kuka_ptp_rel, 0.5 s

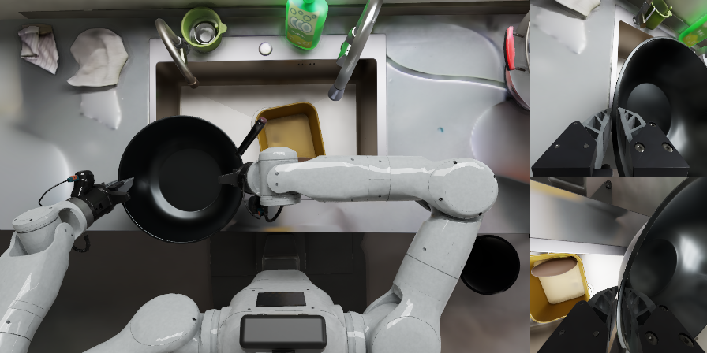R joints 0 -64 -4 -116 -3 -3 62, 294 100 287, 1 38 -92, -3 92 38, 6. L joints 59 37 -27 -122 -117 29 -15, 281 381 282, 42 -33 -85, 3 -92 38, 7. Camera 286 3 1243, 1 4 -100, 0 -100 -4

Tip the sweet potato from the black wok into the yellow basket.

R: PTP_REL {A1 -0.40, A2 -12.85, A3 0.54, A4 11.33, A5 0.67, A6 -0.50, A7 0.39}
R: GRIP(0.0)
L: PTP_REL {A1 0.53, A2 -0.65, A3 3.23, A4 10.42, A5 5.60, A6 0.84, A7 -9.94}
L: GRIP(0.0)
